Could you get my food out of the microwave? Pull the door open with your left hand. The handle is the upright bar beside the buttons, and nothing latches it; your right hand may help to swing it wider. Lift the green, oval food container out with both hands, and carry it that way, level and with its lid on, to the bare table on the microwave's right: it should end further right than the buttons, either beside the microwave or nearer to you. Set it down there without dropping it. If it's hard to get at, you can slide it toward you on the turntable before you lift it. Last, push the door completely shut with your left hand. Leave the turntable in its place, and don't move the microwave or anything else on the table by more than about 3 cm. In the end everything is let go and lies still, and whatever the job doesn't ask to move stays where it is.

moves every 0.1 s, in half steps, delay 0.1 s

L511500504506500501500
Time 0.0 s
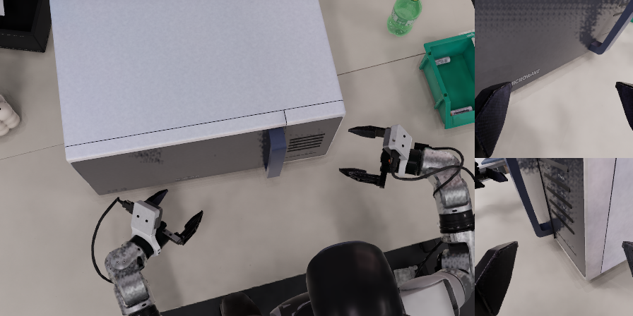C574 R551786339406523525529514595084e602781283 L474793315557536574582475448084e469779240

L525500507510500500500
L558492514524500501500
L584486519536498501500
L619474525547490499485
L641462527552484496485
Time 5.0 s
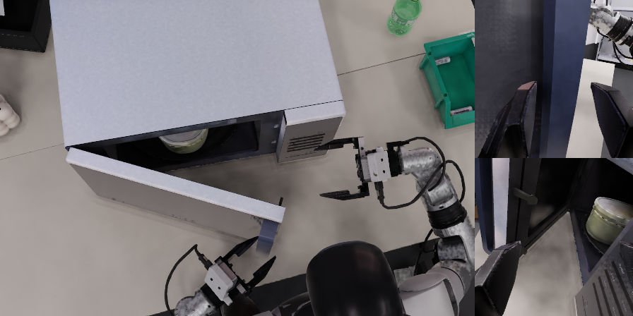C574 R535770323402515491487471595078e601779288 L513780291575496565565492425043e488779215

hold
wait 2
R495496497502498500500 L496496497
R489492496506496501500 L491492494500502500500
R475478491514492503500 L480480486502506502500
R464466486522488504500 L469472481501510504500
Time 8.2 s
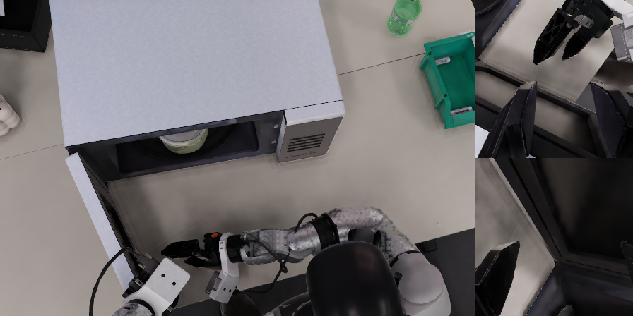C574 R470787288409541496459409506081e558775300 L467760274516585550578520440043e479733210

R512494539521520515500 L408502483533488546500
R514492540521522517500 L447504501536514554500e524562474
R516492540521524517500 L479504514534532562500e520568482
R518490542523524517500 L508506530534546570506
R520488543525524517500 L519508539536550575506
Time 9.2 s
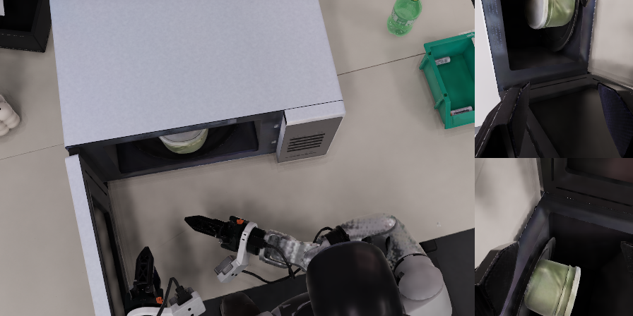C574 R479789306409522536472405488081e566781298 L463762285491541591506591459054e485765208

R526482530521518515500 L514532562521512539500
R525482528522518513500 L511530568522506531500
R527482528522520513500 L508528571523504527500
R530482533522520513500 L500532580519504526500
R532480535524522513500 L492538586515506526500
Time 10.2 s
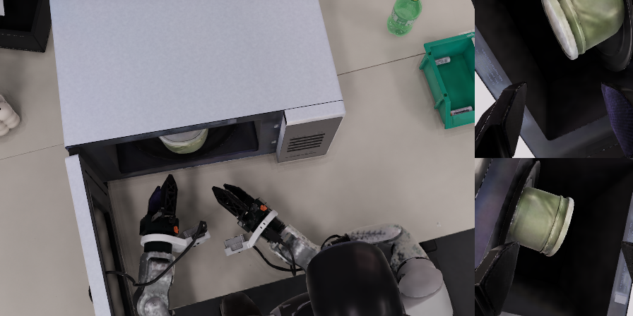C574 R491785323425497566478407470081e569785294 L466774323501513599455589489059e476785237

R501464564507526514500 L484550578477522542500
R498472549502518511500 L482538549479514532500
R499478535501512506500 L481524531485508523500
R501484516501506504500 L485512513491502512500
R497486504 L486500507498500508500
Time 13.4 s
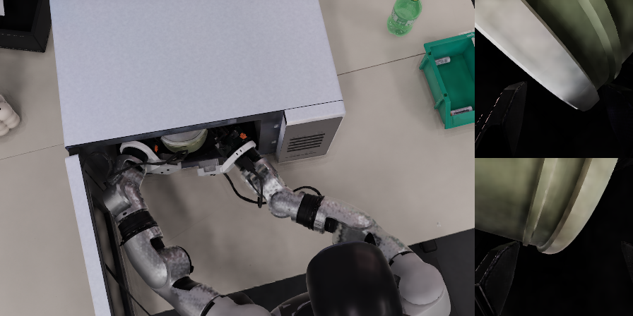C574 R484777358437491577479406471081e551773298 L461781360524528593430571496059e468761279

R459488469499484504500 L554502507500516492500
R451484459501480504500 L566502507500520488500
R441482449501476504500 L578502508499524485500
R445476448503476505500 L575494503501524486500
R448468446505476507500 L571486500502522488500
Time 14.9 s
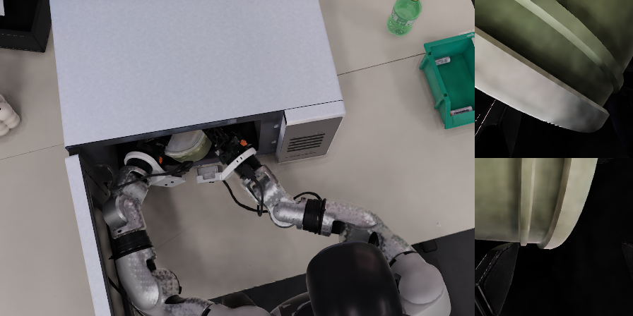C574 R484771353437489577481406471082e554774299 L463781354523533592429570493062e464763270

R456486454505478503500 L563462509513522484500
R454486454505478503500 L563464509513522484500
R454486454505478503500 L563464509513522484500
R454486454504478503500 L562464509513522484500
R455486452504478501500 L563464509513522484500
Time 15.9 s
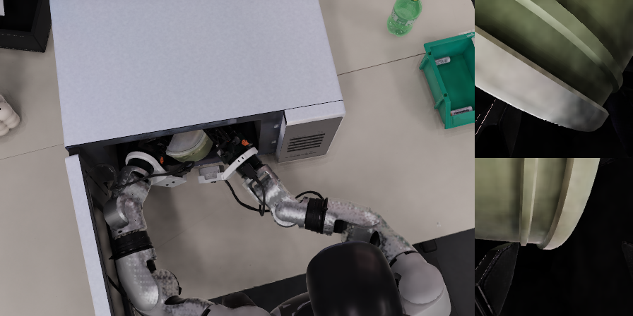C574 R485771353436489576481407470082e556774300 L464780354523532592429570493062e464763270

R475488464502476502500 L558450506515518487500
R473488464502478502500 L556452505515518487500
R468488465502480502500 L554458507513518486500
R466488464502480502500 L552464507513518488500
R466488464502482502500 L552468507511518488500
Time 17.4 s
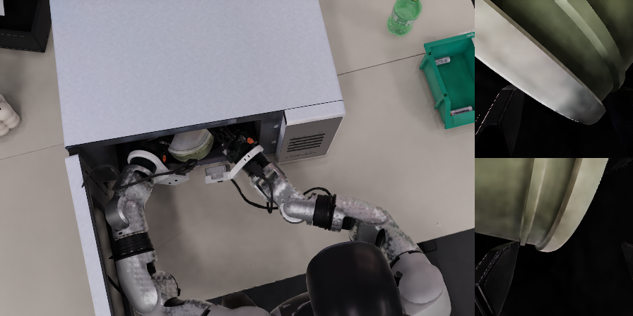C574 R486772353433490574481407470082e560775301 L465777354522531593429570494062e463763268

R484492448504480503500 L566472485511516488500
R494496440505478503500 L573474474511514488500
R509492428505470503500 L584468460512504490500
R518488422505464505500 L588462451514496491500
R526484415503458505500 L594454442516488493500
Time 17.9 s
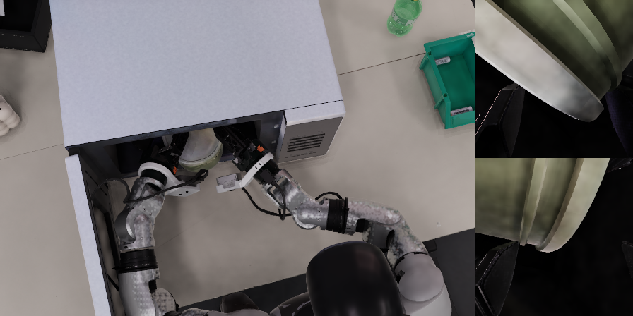C574 R492774348430490570482407469082e568777301 L470780347519532593430570490062e463768261

R529484408503454507500 L593452437518482493500
R534484405501456506500 L593452433520482494500
R534486403499456506500 L589454433519484496500
R534484403500464508500 L587460434517494497500
R538482404500470508500 L589470433515502497500
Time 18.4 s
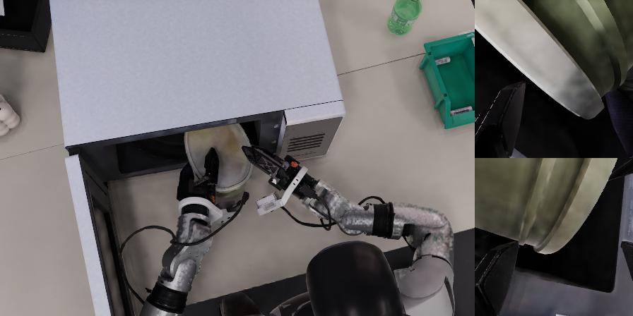C574 R505775337417492556487407467082e588777299 L483777333500529596433571478062e466776248

R544484405502482511500 L593488433509514498500
R550482408504490511500 L597494436509522498500
R553486413504500511500 L600498443507532497500
R558490418506506509500 L603502446507540497500
R562494427507514507500 L609506455505550497500
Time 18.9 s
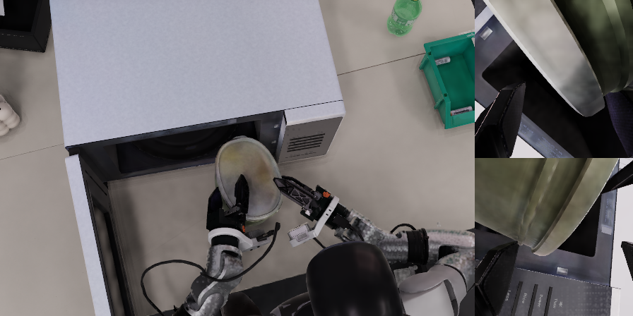C574 R517777324417493555488406469082e601777289 L496777321502527596433572481062e470781240

R568498436507520507500 L612508460505556495500
R572498449507524507500 L617510469503562495500
R572500458507524506500 L620514474501564494500
R574500470507522506500 L620520482500564492500
R572502476507522507500 L620528484496564491500
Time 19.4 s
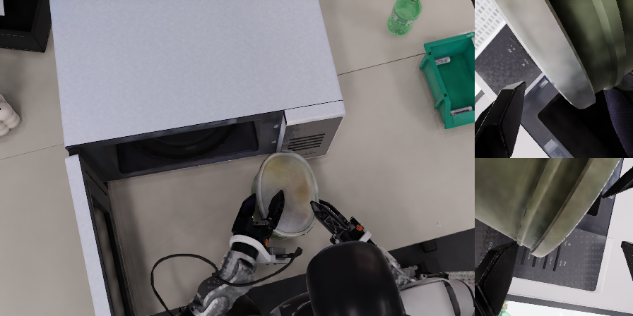C574 R537781313432492573481406472082e611777271 L516779317536523590430570509061e470781242

R572504486507518507500 L619530488494560491500
R573506493505516507500 L621530488493556493500
R575508501503510507500 L623530489493550493500
R576508506502508509500 L623528489493546493500
R574504509502502509500 L619524488495538495500
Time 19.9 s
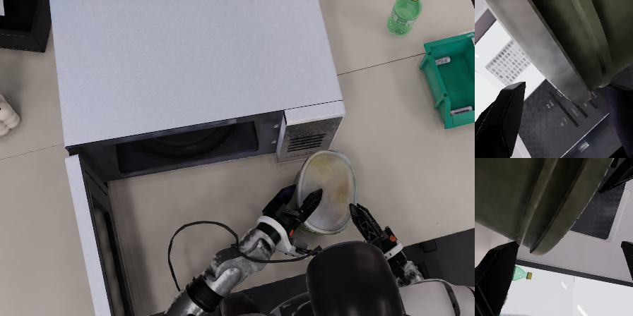C574 R556785313445490583477406474082e616769264 L535783320561523575436571530061e474785256

R571502513502500509500 L615520485495532495500
R561498513502496509500 L606512483497526495500
R553494511502494509500 L596508481497522495500
R539492508502492509500 L584504479499520494500
R532492505502494509500 L576500477500518492500
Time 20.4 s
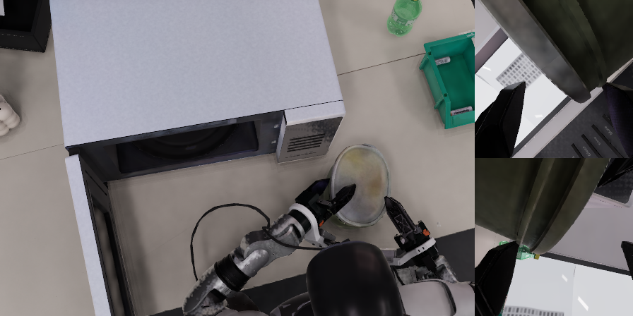C574 R572787317448490585475407474082e620757266 L551788324568525569439571534061e484789266

R516494501502494511500 L562496476500518492500
R509498498502494509500 L557492473502518492500
R499502494503492507500 L547496471502518492500
R495506493501494506500 L543498470502518490500e507500507
R493508493501494506500 L541502470500518490500e501498506
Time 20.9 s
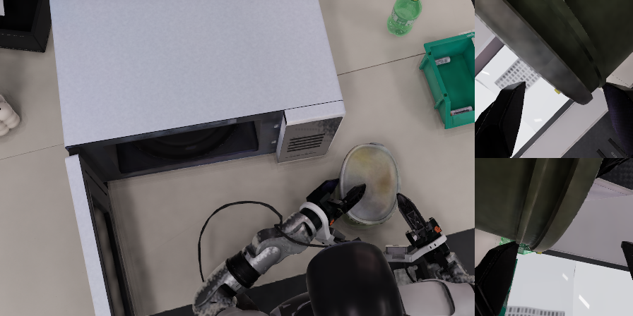C574 R577788319449489585477406474082e620755267 L556791325568528568438571534061e488790268

R491512492499494504500 L539506469500516490500
R494512491498494502500 L535502470500514490500
R494510489498494502500 L530498475500514492500
R500510488496496499500 L520494482501510494500
R506512489496496497500 L511496488499506496500
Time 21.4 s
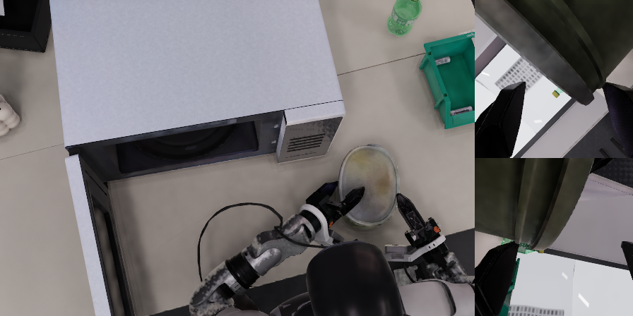C574 R577790319449488585477406473082e620757267 L556795324568528568438571534061e487789268

R513510488495498497500 L502498490e487492505
R518512490495500495500 L495500493498502498500e483490505
R518512491493502494500 L502498492
R515514495493502494500 L508492491
R513516495493502494500 L514492491
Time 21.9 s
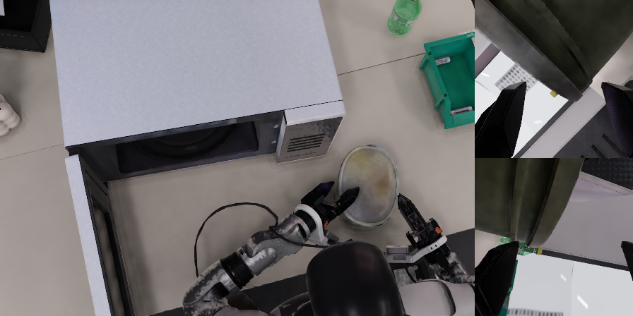C574 R577790318447487584478407472082e620756267 L553796325568528567437570534060e484788268

R511514494493502496500 L515492489499504496500
R514516493493502494500 L514494491
R512514492493502496500 L512494490
R509512496495502497500 L510494492
R505508497 L507496495
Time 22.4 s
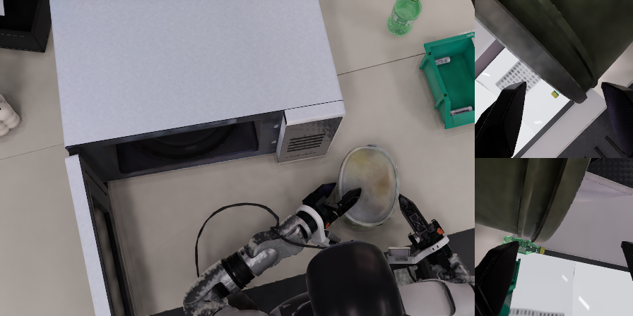C574 R578791318448489584477406474082e620756267 L555795324569528567439571534060e484788268

R503506496 L505498497
R503504496
hold
hold
hold
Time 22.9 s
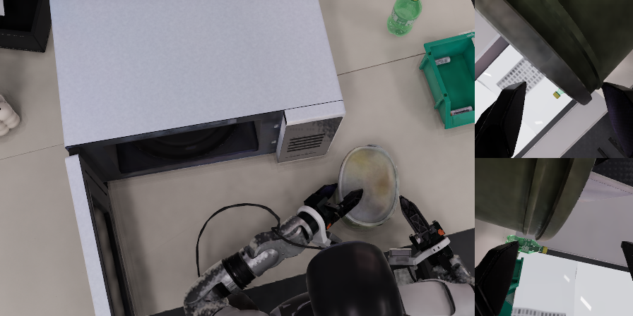C574 R579791318448490585476406475082e620755267 L555795323570527566439571534060e484788268

hold
R509500496 L493498494
R518500490 L486496491496498497500
R533498476 L467488481491496492500
R541492468 L450484477484490487500
R543486462 L429476489474474466500
R539482461 L420468502464460446500
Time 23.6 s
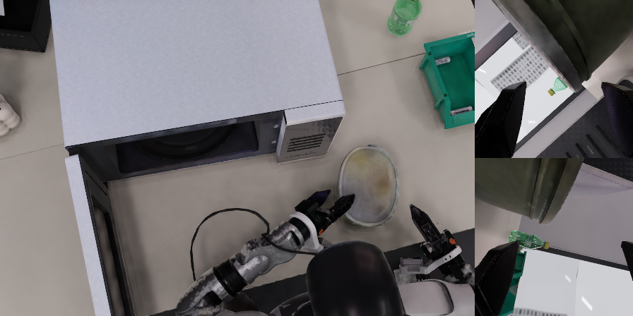C574 R585791312448492585476406476082e621752266 L550793320569528567443577527060e481788262

R531484470 L399468514460446428492
R525486477 L384470517461440421492
R515492489 L363472502468438418485
R507498495e501498484 L349470487476440419489
Re502500480 L345470462484446431484
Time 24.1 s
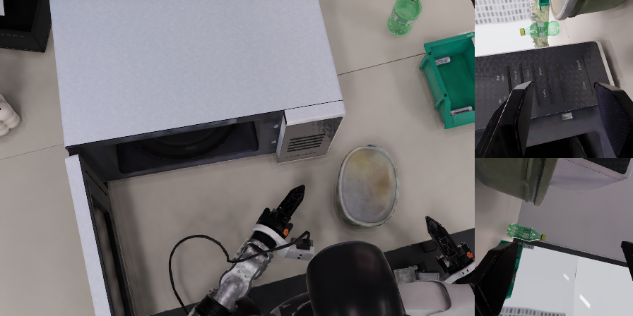C574 R591789307448491585476406475082e621748265 L526789320550518585491598485046e478787243

L346466446490450439489
R497494505 L362452435496458452486
L379434434502464462491
L403416437504472478490
L418410440502478488494
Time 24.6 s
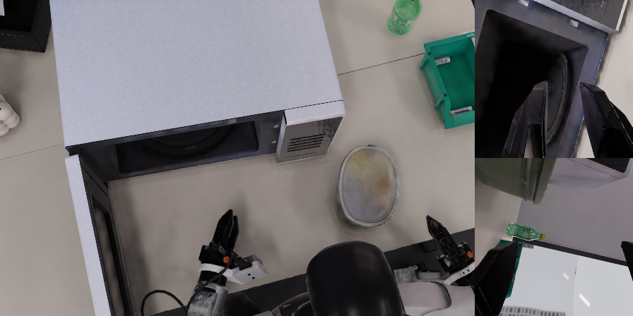C574 R591789307448490585476406475082e621748263 L495783306522512597536591480024e476771218

Re500502482 L433408449498484502492
Re500502480 L440412455492488509494
L442414466489492516492
R497496505 L440414473488494520495
L436406483488494520494
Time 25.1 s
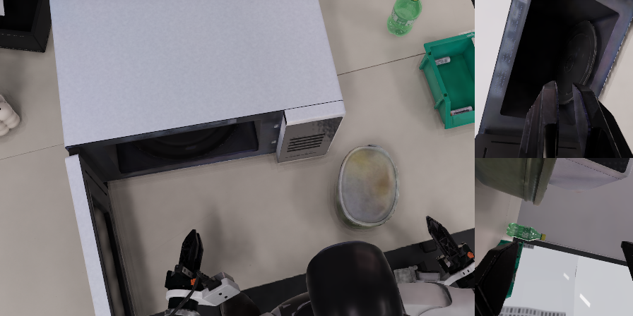C574 R591788307448490585477406475082e621748261 L480766295509518598537591480011e481752206

L428400485488492520500
L416388483487488514500
Re500502480 L404380478488486510500e493434513
Re500502480 L390382471489482502500
L381386465492482498500
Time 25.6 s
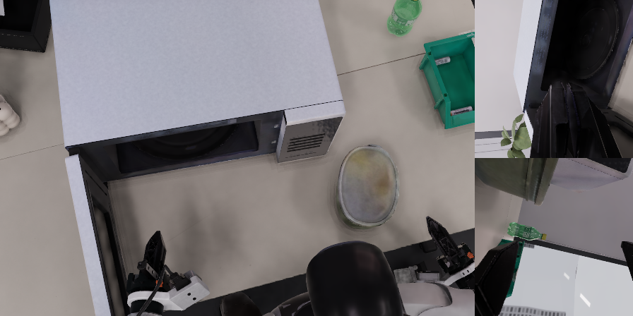C574 R591789306449491585476406476082e621748260 L465746291502531595529591470003e481740206

R499498504 L371414461491480492500
L368442458488478487500
L366484456483476484500
L365512454479474481500
Re499502484 L378560457470474476500
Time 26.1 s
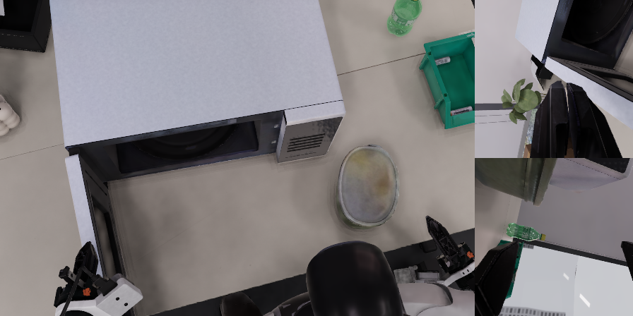C574 R591789307448490585476406475082e621748258 L440735284495542590541583463003e474733214

Re500502482 L390596457463474470500
L435612470463486470500
R497498504 L467610483465496470500
L523568509483518474500
L556526528501530476500
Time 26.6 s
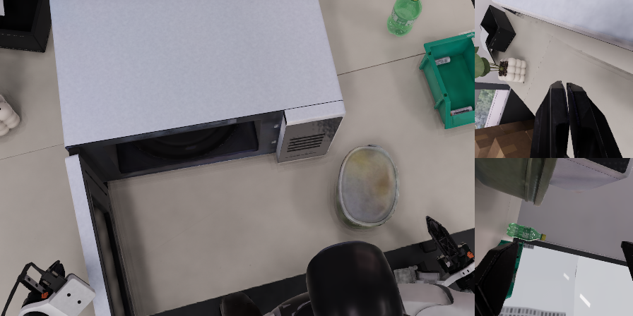C574 R591789307448490585476406475082e621748256 L427756281502564577559561447003e466735224

L573496533514532482500
L575492534515528485500
Re499502484 L573494531513526488500
Re497502483 L573498531508524489500
L572498535506522491500
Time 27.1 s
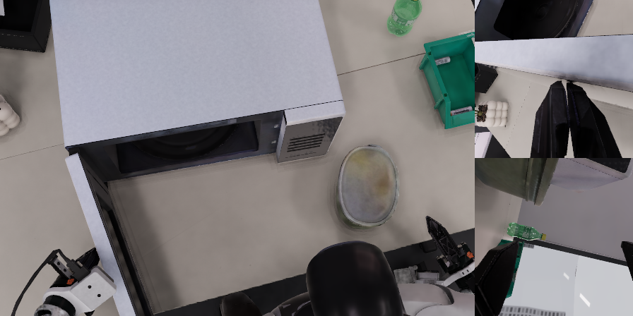C574 R591789307449490585476406475082e621749255 L442757287527557577555557439003e465736224

L572498539506520493500
L566496548505518495500
L562496556505518497500
L554496564505514497500
L547496569504510499500
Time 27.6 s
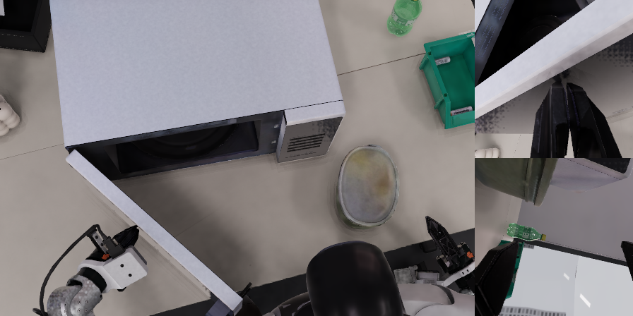C574 R590789307448490585476406475082e621749254 L458758297543552574549556433003e465736226

L538496575506504499500
L531496580506500501500
Re499502485 L520494582508496502500
Re497502485 L509492584507492504500
L500492582509488504500
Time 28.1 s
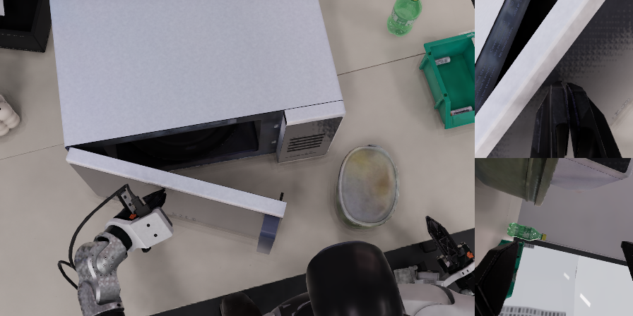C574 R591789307449490585476406475082e620749254 L468759313548550572546556431003e462735236

L489490582511484506500
L483488572511482506500
L479488563509482506500
L479486545509486504500
L479484532507488504500
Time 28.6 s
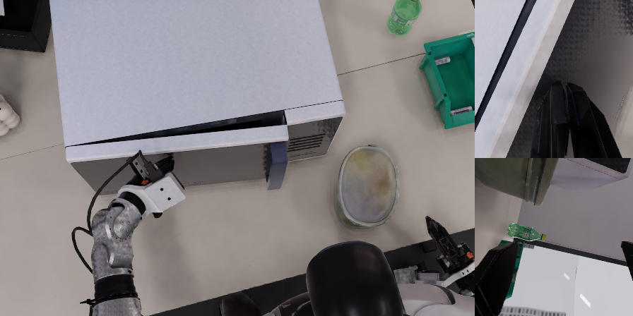C574 R590789307448490585476406475082e620749253 L470760328542549576549559436003e461734247

L482484519507492504500
L485486513505494503500
L486484509505496503500
L486484509506496501500
L486484509506496501500
